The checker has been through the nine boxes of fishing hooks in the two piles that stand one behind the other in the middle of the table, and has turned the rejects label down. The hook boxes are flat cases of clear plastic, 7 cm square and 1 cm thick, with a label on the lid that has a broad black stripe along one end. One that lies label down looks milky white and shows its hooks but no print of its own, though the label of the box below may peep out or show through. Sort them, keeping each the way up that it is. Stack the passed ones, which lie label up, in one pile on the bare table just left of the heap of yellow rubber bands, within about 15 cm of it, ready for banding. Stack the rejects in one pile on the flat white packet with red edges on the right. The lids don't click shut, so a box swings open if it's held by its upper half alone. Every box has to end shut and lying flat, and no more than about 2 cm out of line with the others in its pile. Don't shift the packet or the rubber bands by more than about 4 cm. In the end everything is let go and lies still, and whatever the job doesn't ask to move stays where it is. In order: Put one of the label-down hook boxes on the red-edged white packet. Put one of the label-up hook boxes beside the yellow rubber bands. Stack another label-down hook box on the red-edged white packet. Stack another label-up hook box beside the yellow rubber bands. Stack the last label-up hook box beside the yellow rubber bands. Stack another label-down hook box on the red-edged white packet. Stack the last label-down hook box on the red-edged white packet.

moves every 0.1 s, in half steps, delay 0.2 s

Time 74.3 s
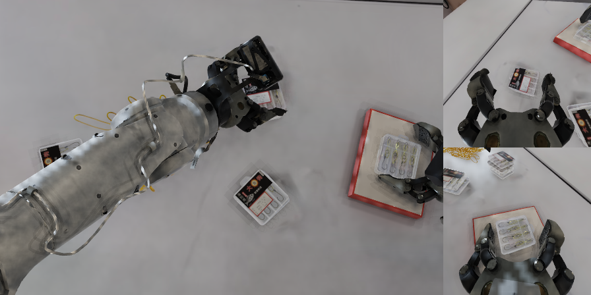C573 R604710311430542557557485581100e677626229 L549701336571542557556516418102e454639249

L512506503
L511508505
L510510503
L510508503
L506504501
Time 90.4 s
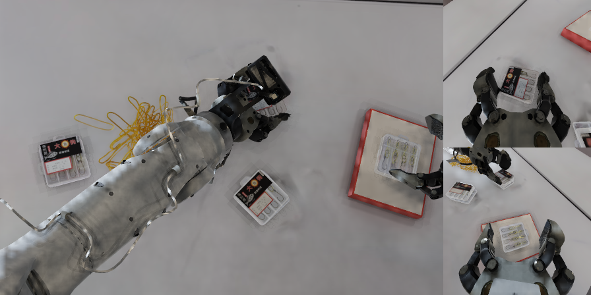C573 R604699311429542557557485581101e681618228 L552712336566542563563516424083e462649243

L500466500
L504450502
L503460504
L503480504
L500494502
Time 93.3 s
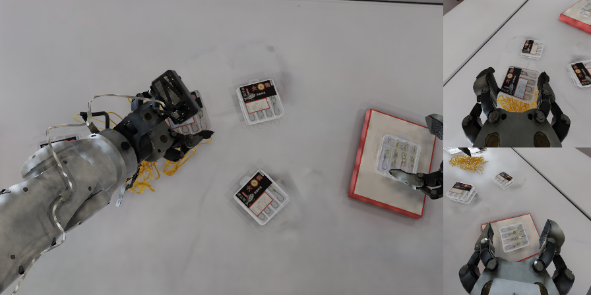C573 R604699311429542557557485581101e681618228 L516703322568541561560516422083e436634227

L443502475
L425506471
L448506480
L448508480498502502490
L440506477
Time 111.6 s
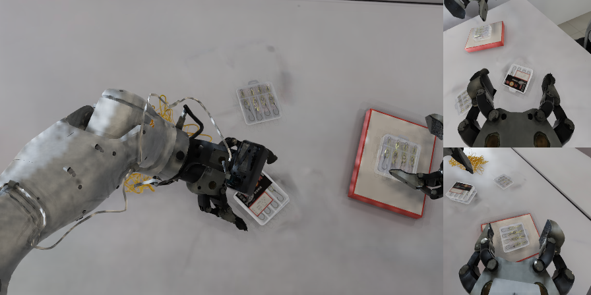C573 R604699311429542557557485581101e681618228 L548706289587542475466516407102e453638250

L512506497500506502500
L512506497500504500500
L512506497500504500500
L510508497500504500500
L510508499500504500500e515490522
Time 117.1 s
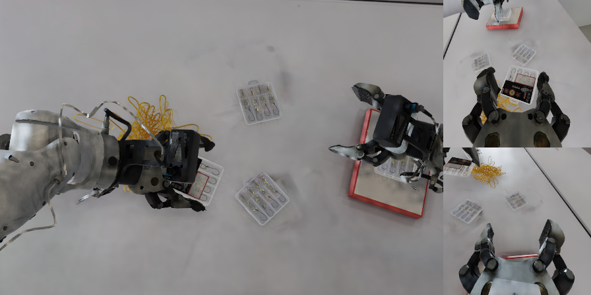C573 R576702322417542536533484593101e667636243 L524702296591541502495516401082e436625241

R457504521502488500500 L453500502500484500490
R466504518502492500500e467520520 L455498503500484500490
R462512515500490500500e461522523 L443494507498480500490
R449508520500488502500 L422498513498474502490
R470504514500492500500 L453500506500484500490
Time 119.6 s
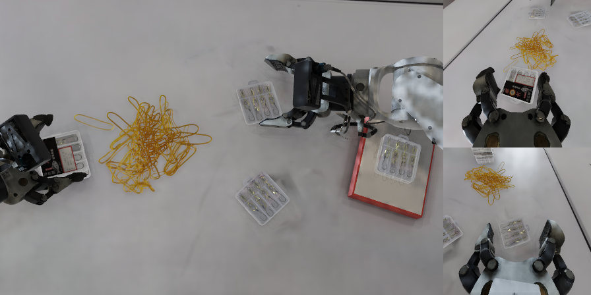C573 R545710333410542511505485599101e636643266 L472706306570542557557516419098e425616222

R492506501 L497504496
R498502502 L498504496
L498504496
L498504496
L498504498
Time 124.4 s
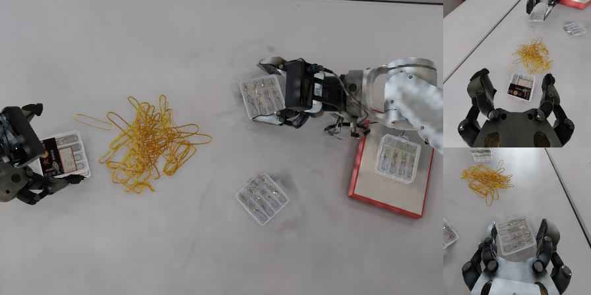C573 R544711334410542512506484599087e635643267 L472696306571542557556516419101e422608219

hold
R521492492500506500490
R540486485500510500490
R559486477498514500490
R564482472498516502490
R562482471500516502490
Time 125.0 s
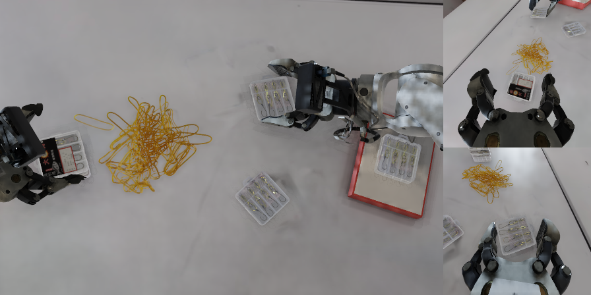C573 R551709332411543518513484598087e644642262 L472696306571542557556516419101e422608219

R562484471500516500490
R562484469498516500490
R566486470498516500490
R568488470500516500490
R568488470500516500490
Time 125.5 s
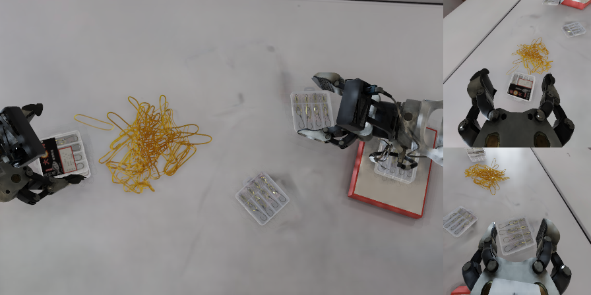C573 R567704326415542531527484595087e661637250 L472696306571542557556516419101e422608219

R568490470498516500490
R568492470498518500490e543474445
R568494470500518500490e539472446
R566496468498516500490
R568498468498516500490
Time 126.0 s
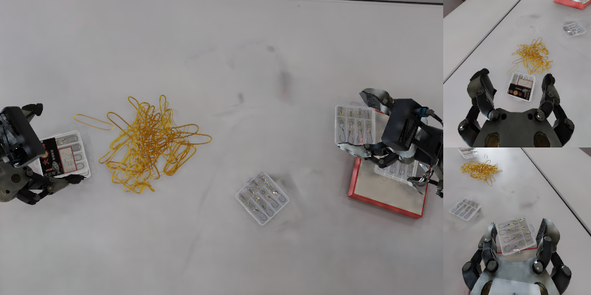C573 R584701319421542545542484589087e673630239 L472696306571542557556516419101e422608219

R568500470500518500490
R560504471498514500490
R549508476498512500490
R541510481498510500490
R530514482498508500490
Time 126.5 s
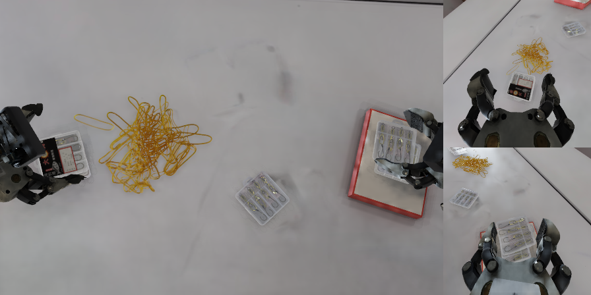C573 R600700314428541555554484583087e679622230 L472696306571542557556516419101e422608219

R518518488
R507522491
R503524494
R500518496
R500516498
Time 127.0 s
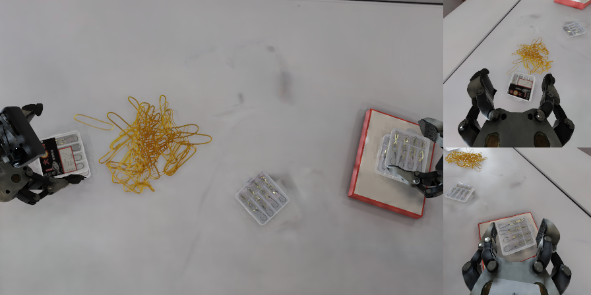C573 R604704311430542558557484581087e680621229 L472696306571542557556516419101e422608219

R498516498
R498516496
R498514496498500500516
R498514496498500500516
R497510496500500500513
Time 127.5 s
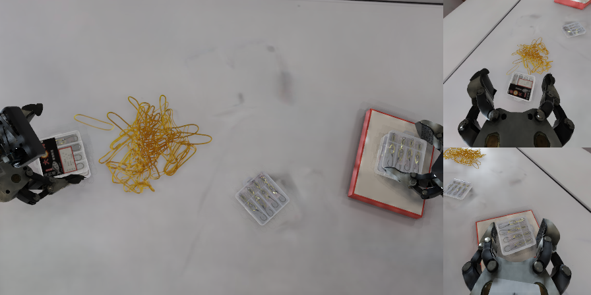C573 R604706312430542558557484581088e679623229 L472696306571542557556516419101e422608219

R499508494
R498506496
R498506496
R498506496
R498504496
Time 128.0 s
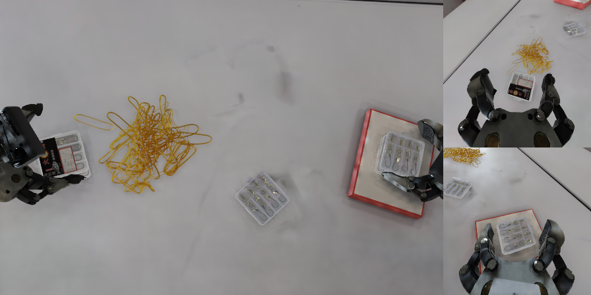C573 R604707311430541558557484580100e679623229 L472696306571542557556516419101e422608219

R500504498
hold
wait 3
R500482500
R500466500
R479456493500488500500
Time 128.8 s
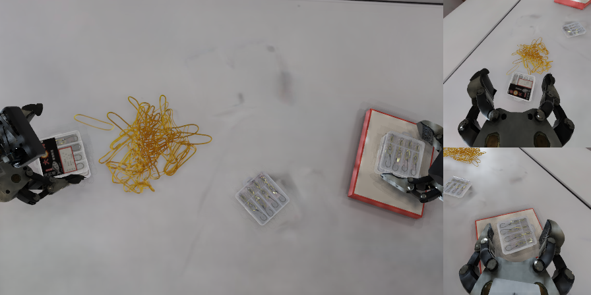C573 R604707311430542558557485581100e679623229 L472696306571542557556516419101e422608219

R455452488500476500500
R439464487502470500500
R435478486504468500500
R453488492502478500500
R453496492502478500500
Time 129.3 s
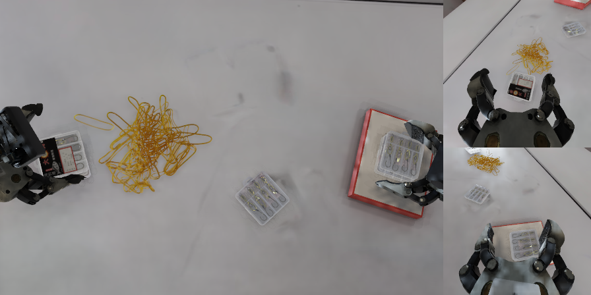C573 R592699306419542541539485591100e679621231 L472696306571542557556516419101e422608219

R442504483502472500500
R451500488502478500500
R453502488502478500500
R441508485500470500500
R449506488500476502500
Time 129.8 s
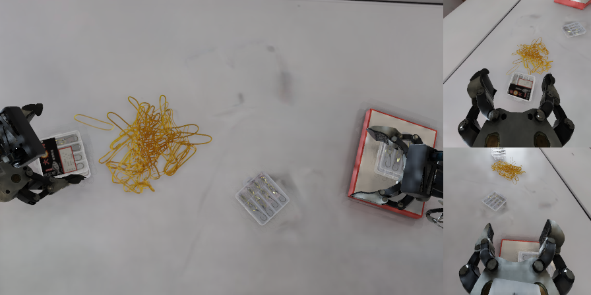C573 R581700301413543524519484597100e675628236 L472696306571542557556516419101e422608219

R451506492502478500500
R444512483502472498500
R449506488502478502500e469532524
R451508490500478502500e465532526
R445514485500472500500
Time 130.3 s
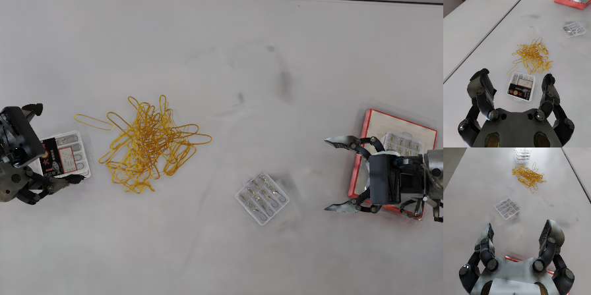C573 R566703296409542503496485599100e667635243 L472696306571542557556516419101e422608219

R439510487502472500500
R449510490502476500500
R459510491500480500500
R465510494500484500500
R472508497502488500500e474494535
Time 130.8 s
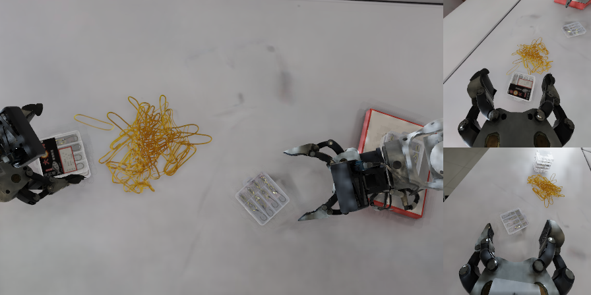C573 R554707291411542482474485595100e657641251 L472696306571542557556516419101e422608219

R476506495502488500500e478490536
R484504498500490500500
R484504500500492500500
R488506499500494498500
R488504499502494500500
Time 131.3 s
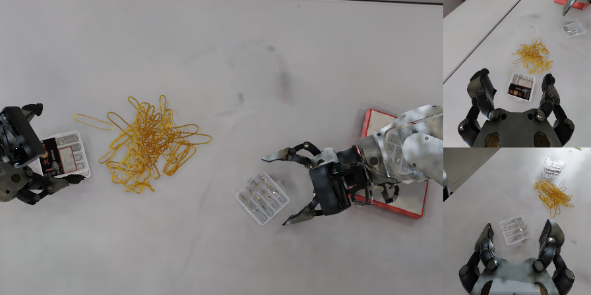C573 R548709290413542474465485592100e651641258 L472696306571542557556516419101e422608219

R490504499502494500500e487488525
R490506501e487486527
R492506503500494498500
R490506501
R494502503
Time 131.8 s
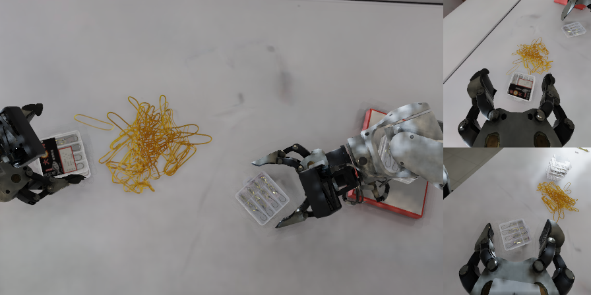C573 R546711288414542470460485591100e648640262 L472696306571542557556516419101e422608219

hold
hold
hold
R500512504
R500524504500504500500
R498526502
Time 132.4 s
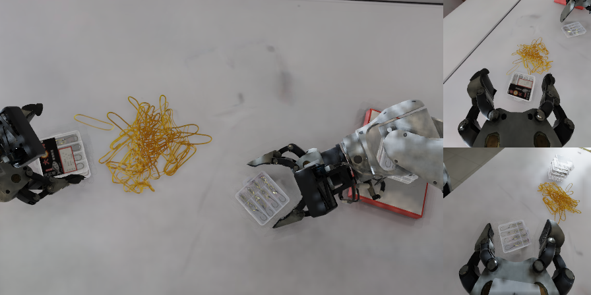C573 R545712289415542470460484590100e646641263 L472696306571542557556516419101e422608219

R498524496
R498520498
R498516498
R498512498e493496507
R498510498e495494509
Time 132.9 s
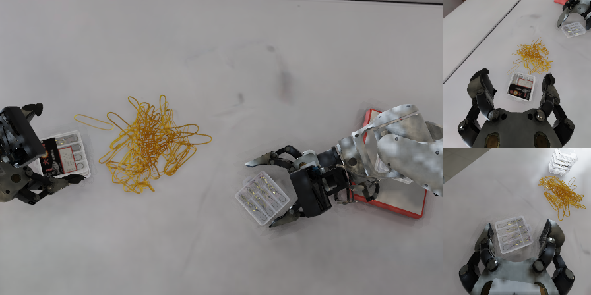C573 R545717290414542471461485591100e643642263 L472696306571542557556516419101e422608219

R500504500500500500492
R502502502502500500492
R502502500502500500494
hold
hold
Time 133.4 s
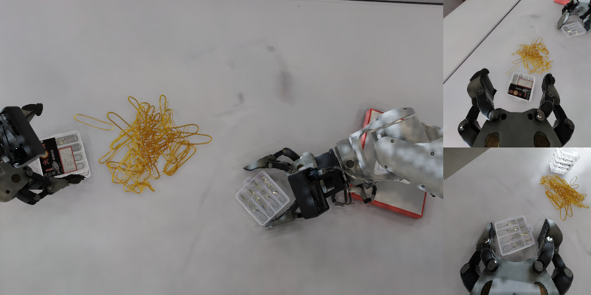C573 R544718289414542470461484591094e642642264 L472696306571542557556516419101e422608219

hold
hold
R502502500500500498466
R502502500500500498466
R502502502500502500474
R502502500500502500474
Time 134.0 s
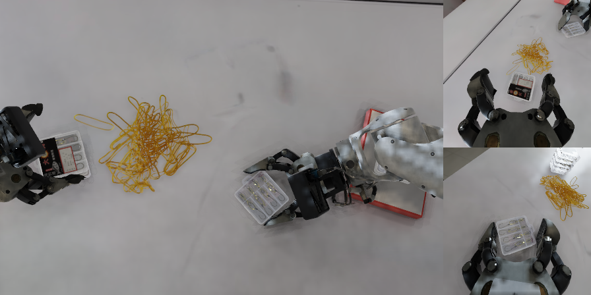C573 R544718289414542470461484591087e642642264 L472696306571542557556516419101e422608219

R502502500500500500474
R502492500
R500484500
R500466500
R496448503
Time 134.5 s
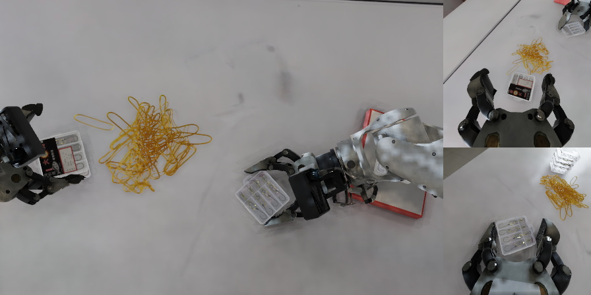C573 R545717288415543471461485591087e644641264 L472696306571542557556516419101e422608219

R493460505
R494480503
R496492502
R496492502
R496492502
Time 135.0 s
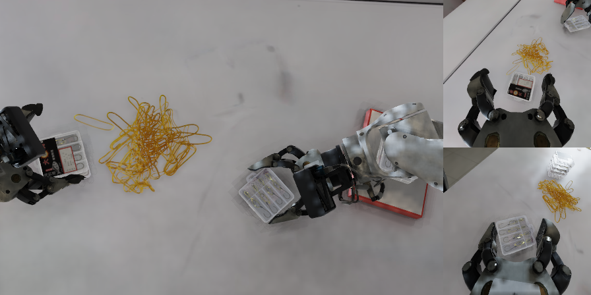C573 R545712289415543471461484591087e647639264 L472696306571542557556516419101e422608219

R496492502
R498494500
hold
hold
hold
R517492508500510500490
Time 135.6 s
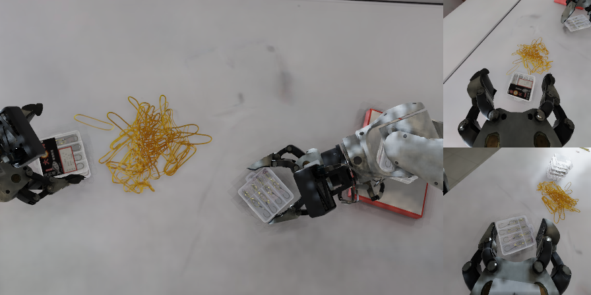C573 R544711289414542471461484591087e649638262 L472696306571542557556516419101e422608219

R533484514498518500490
R554482517498524500490
R562478518500528500490
R551486512500524498490
R549484510500524500490
R555480515500528502490
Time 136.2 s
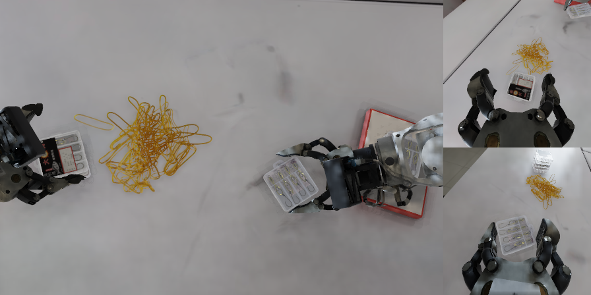C573 R556706294410543489480484597087e660635256 L472696306571542557556516419101e422608219

R555488515498522500490
R553488513498522498490
R558482519500530498490
R553488513500524500490
R553490511498522500490
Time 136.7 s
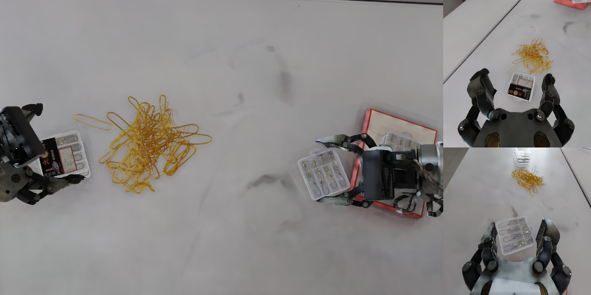C573 R570701300410542510504484599087e670629247 L472696306571542557556516419101e422608219

R560486517498528500490
R553492514500524498490
R551496510500524498490
R561496515498530500490
R553500513498524500490
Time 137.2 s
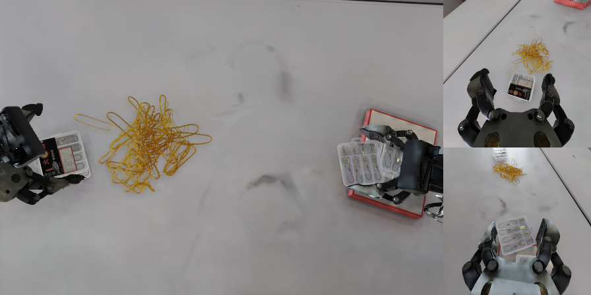C573 R582698304414542530525484595086e677622238 L472696306571542557556516419101e422608219

R551504512498522500490
R558502517500528500490
R553504513500524498490
R541506507498518500490
R537506509498518500490
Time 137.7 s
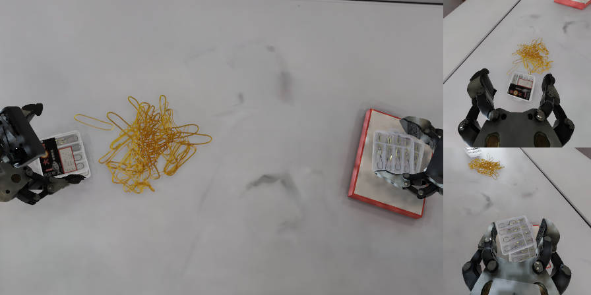C573 R597697309424542549547484587086e680617233 L472696306571542557556516419101e422608219

R539510509500518498490
R522508501500510500490
R508516497
R504524497
R502526496
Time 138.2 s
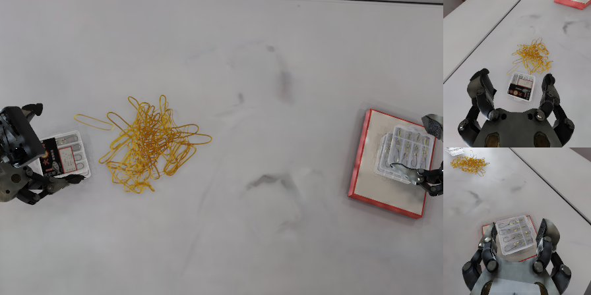C573 R604698312429541557556484581086e681616231 L472696306571542557556516419101e422608219

R501520494
R500518496498502498490
R499520494
R499520494
R501518494498500500516
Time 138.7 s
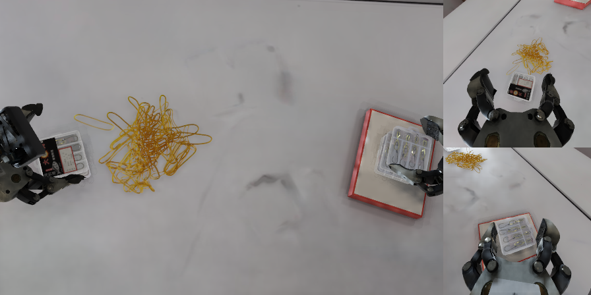C573 R604702312430542558557484581086e680617232 L472696306571542557556516419101e422608219

R498516496498500500516
R499512494498498500514
R499510494e499510494
R499508494e499508492
R498506496
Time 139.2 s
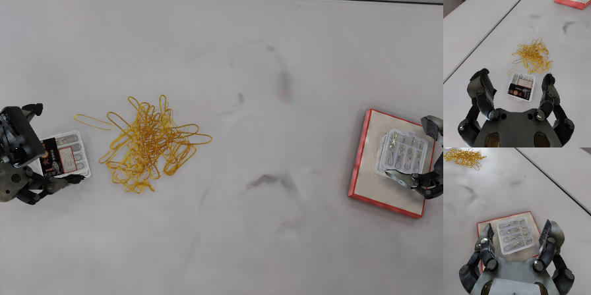C573 R604704312430542557556484581101e680619232 L472696306571542557556516419101e422608219

R498504496
R498504496
R498504498
R498502498
hold
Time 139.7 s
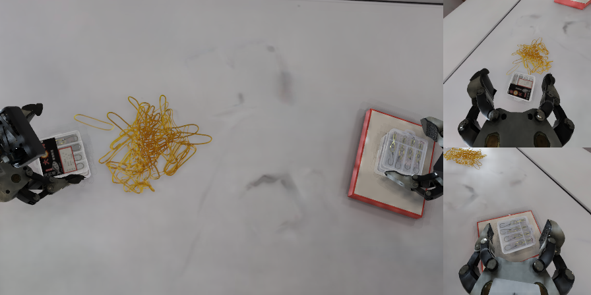C573 R604704312430542557556485581101e680619231 L472696306571542557556516419101e422608219

hold
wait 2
R500488500 L493488495
R500474500 L485478488
R506448497 L474462479
R513428495 L467450472
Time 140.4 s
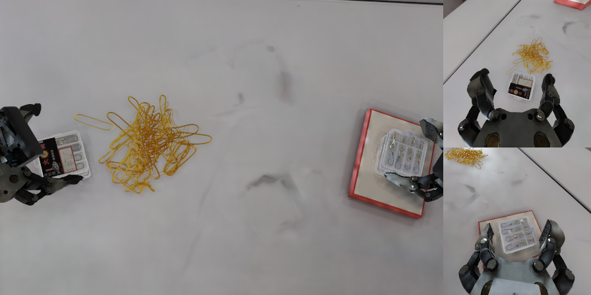C573 R604703311430543557556485581101e681617230 L470694305570542557556516419101e422606217

R521436491 L473460477
R522454487 L484476486
R522468487 L493486489
R516474488 L493490491
R513478492 L497492492
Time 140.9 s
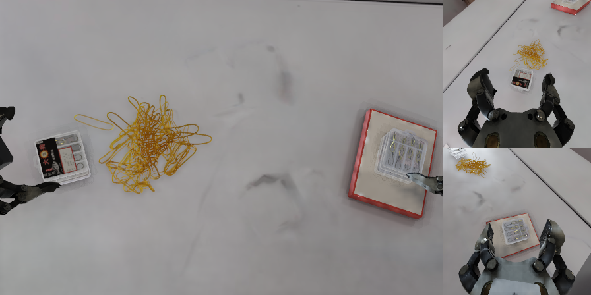C573 R609690307430543557556485581101e684607225 L464685300570542558556517419101e420598214

R507486495 L499496494
R506488497
R506488497
R508486497
R508486497
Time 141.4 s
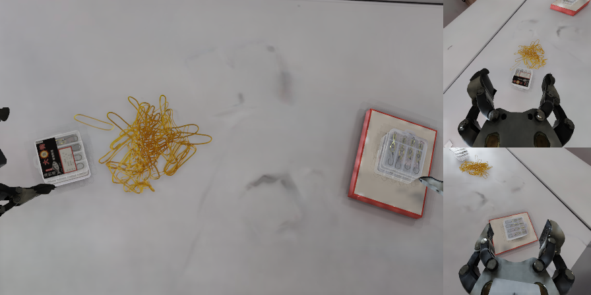C573 R610687306430543557556485581101e684603223 L464684300570542558556517419101e420596213

R509486495
R506488497
R504494500
hold
hold
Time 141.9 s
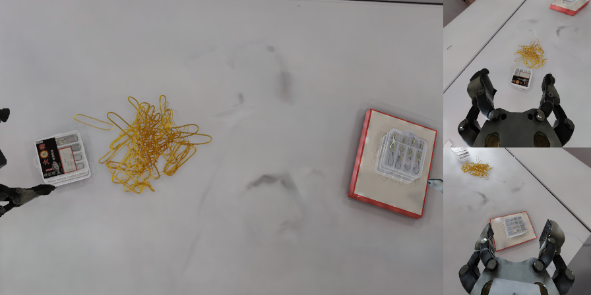C573 R612685304430543557556485581101e685601222 L464685299570542557556516419101e420596213

hold
hold
hold
hold
hold
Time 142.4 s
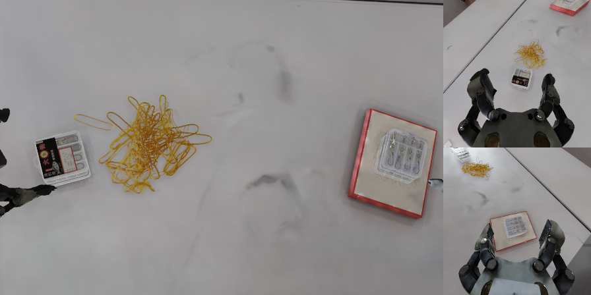C573 R612685305430543557556485581101e685601222 L464685299571542557556516419101e420596213

hold
hold
hold
hold
hold
